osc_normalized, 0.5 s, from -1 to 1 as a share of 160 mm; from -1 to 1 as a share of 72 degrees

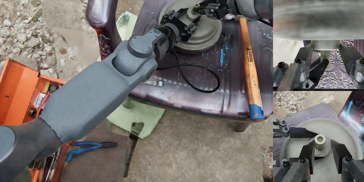R 735 -109 76, 36 59 -73, 71 -68 -20, 27. L 727 -95 51, 66 -54 -51, 63 78 -1, 41. Camera 301 18 859, 24 6 -97, 0 -100 -6

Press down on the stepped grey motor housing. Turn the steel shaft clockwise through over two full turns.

[-0.008, 0.014, 0.004, -0.013, 0.012, -0.112, 1.00, 0.000, 0.001, -0.003, 0.000, 0.000, 0.000, 0.60]
